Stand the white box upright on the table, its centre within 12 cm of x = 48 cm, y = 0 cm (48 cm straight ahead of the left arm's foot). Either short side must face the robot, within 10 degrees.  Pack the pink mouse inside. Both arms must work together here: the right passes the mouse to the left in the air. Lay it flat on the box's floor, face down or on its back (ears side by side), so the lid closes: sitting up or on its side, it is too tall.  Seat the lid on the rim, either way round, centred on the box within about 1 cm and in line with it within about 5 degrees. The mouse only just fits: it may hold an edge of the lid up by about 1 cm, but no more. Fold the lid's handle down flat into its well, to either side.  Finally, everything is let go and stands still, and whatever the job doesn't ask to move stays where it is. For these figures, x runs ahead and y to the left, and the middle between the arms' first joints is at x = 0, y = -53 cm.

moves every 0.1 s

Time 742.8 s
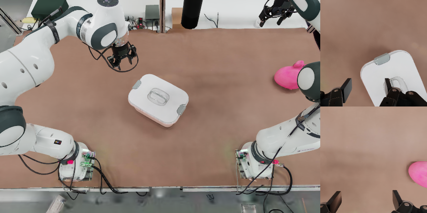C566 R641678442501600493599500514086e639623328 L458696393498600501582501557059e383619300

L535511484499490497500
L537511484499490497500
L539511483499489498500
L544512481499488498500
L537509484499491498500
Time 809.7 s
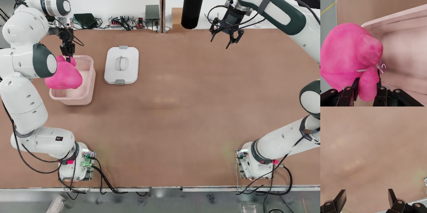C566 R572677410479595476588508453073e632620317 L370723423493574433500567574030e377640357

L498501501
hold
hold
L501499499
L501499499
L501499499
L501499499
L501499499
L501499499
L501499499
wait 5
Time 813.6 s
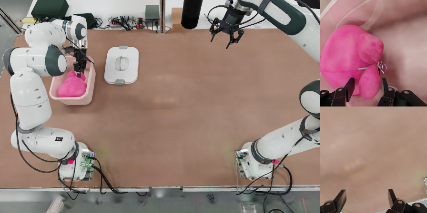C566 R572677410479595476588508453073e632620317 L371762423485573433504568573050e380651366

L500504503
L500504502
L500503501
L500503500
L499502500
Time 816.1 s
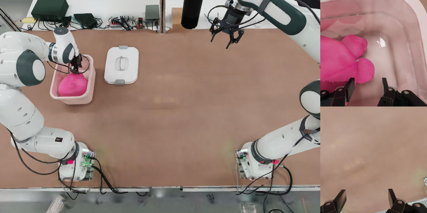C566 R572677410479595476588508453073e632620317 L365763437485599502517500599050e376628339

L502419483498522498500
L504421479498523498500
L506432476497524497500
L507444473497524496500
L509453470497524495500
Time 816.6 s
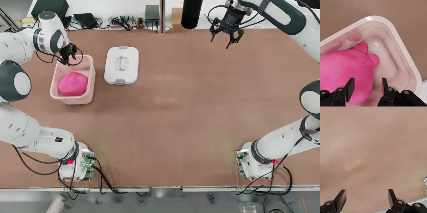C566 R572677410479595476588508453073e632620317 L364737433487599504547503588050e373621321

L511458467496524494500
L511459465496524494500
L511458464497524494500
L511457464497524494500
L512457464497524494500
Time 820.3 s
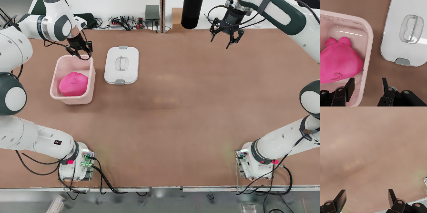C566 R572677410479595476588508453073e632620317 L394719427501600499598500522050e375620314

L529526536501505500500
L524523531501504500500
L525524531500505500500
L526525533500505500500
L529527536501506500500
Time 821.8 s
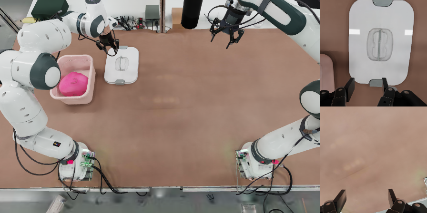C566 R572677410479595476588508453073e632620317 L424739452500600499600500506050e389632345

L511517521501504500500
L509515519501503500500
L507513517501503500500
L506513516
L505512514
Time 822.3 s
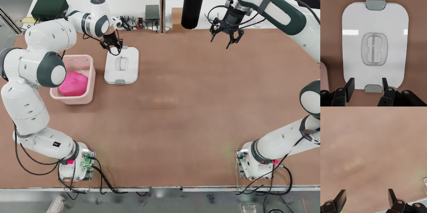C566 R572677410479595476588508453073e632620317 L428742456501600499600500504050e391636349

L505513514500503500500
L504513513500503500500
L503512512
L501511510
L499509508
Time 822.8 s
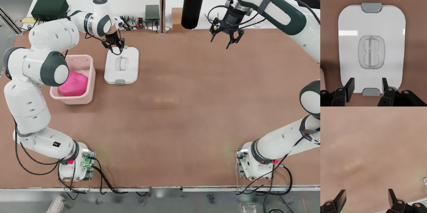C566 R572677410479595476588508453073e632620317 L430743458501600500600499502050e392638351

L498508506
L498508505
L497508504
L497507504
L497506504
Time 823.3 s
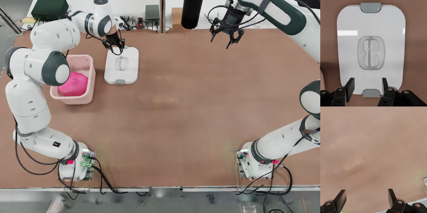C566 R572677410479595476588508453073e632620317 L430745459501600499600499501050e392639352

L497503504
L498500503
L498499501
L499498500
hold
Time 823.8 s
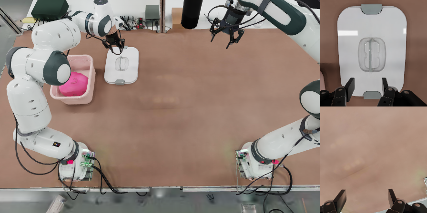C566 R572677410479595476588508453073e632620317 L430745460500600500600500501050e393640353

L500499498
L500499498
L500499498
L500499498
L500499498
L500499498
L500499498
L500499498
L500499498
L500499498
L500499498
L500500498
L500500498
L500500498
L500501498
L500515502
L499529506
L500531508
L500541515
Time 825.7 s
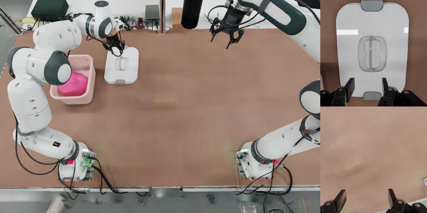C566 R572677410479595476588508453073e632620317 L430750459500600498600500501050e393641354

L500547519
L499550521
L499550521
L500546521
L502539520
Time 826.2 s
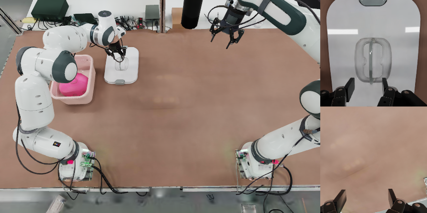C566 R572677410479595476588508453073e632620317 L429766461500600498600500501050e394647360

L503533519
L503525518
L503521517
L502518516
L502516515
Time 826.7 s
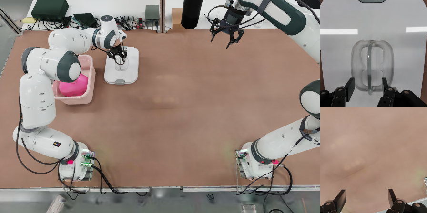C566 R572677410479595476588508453073e632620317 L429773462500600498600500501050e396651363

L502516514
L502516514
L502517514
L502517514
L502514514
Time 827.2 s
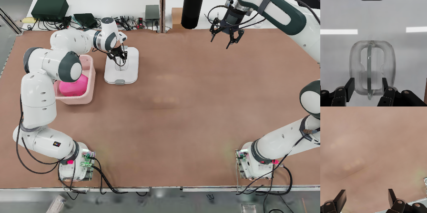C566 R572677410479595476588508453073e632620317 L429777462500600498600500501050e396653364

L502511514
L502508514
L503506513
L502506511
L502505508
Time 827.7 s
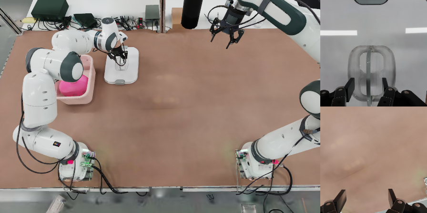C566 R572677410479595476588508453073e632620317 L429779465500600499600500501050e396655366

L502504504
L501501501
hold
L500498498
L500498498
L500498498
L500498498
L500498498
L500498498
L500498498
L500498498
L500498498
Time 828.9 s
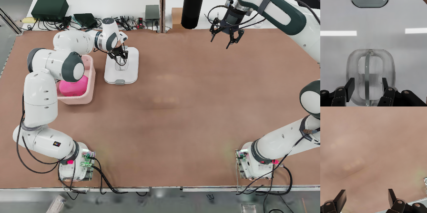C566 R572677410479595476588508453073e632620317 L429780466501600500600499501050e396656367

L500498498
L499499497
L499500497
L499500497
L499501497
L499501497
L499500497
L499500498
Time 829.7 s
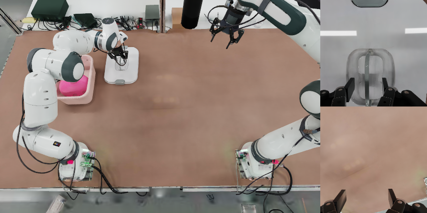C566 R572677410479595476588508453073e632620316 L429779466501600500600499501050e396656367

hold
hold
hold
hold
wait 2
L500500500500500501460
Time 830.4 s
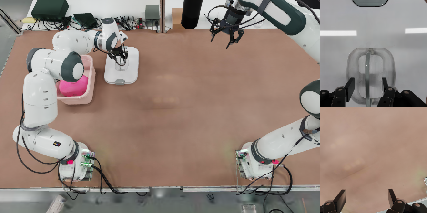C566 R572677410479595476588508453073e632620316 L429779465501600499600499501049e396656366

L500500500500500501460
L500500500500500501460
L500500500500500501467
L500500500500500501482
L500500500500500501492
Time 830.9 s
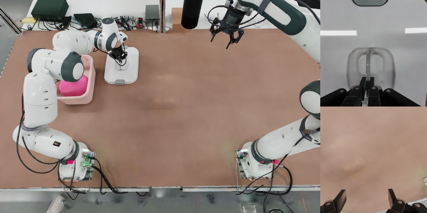C566 R572677410479595476588508453073e632620316 L429779465501600499600499501008e396655366

L500500500500500501493
L500500500500500501493
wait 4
L500482501
L499464502
L499442503
L498425505
L497417505
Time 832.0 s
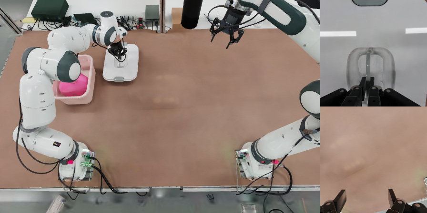C566 R572677410479595476588508453073e632620316 L430765464500600498600500500008e395650362

L496416505
L495419505
L495422505
L481434497
L468444489
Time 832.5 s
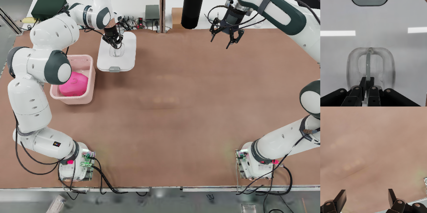C566 R572677410479595476588508453073e632620316 L429736463500600498600500501008e392640353

L457465482
L451482476
L450495471
L463500478
L465501480503502499493
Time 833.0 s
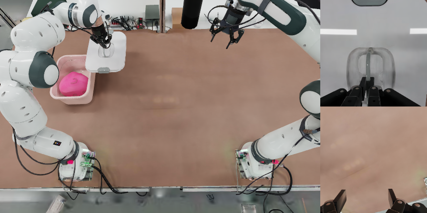C566 R572677410479595476588508453073e632620316 L414730454499600496600501503008e386632344

L465500480504502499493
L461499478504502499493
L468497484504501499493
L466496482504501499493
L465495481504502499493
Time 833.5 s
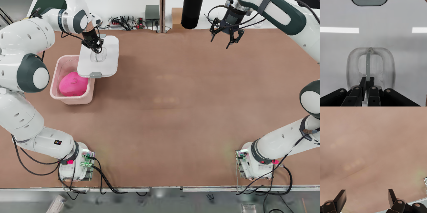C566 R572677410479595476588508453073e632620316 L403730446500600496600501504008e382627336

L461496479504502499493
L468496484504502499493
L466496483504502499493
L465495482504502500493
L461496480504502500493
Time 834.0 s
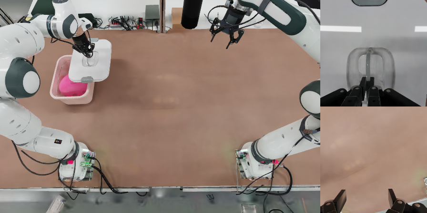C566 R572677410479595476588508453073e632620316 L391730438500600496600500504008e378623328

L469496485504502500493
L466495484504502500493
L464495483505502500493
L459495480505502501493
L466495486505502501493
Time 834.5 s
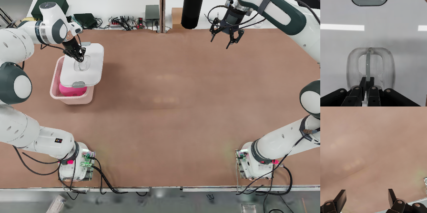C566 R572677410479595476588508453073e632620316 L379731429501600496600499505008e375621321

L464495484505502501493
L463495483505502501493
L458496481504502502493
L466495486504502502493
L471503489504502502493
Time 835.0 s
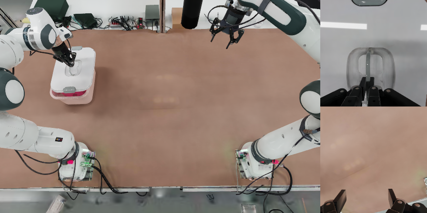C566 R572677410479595476588508453073e632620316 L367731421502600495600499506008e372619314

L477510493505503502493
L479515495505503502493
L480515496504503502493
L482509499504503502493
L486507503504503502493
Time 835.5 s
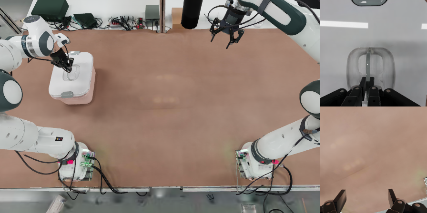C566 R572677410479595476588508453073e632620316 L363737417502600496600499506008e371619312

L489505506504503502493
L491506508504503502493
L491506509504503502493
L491507509504502502493
L491508510504502502493
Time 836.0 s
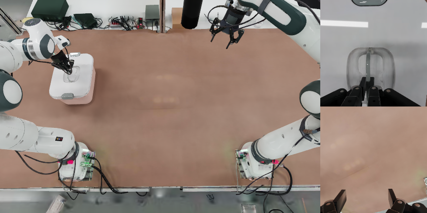C566 R572677410479595476588508453073e632620316 L363740416502600497600498506008e371619313

L491508510504502502493
L490506511503502502493
L490503511503502502493
L490501512503502502493
L490500512504502502493
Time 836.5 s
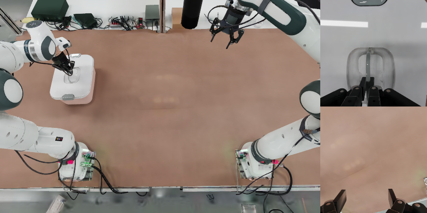C566 R572677410479595476588508453073e632620316 L363742416501600497600499506008e371619313

L490499512504502502493
L491499511503502502493
L491500509502502501493
L494500506
L497499505
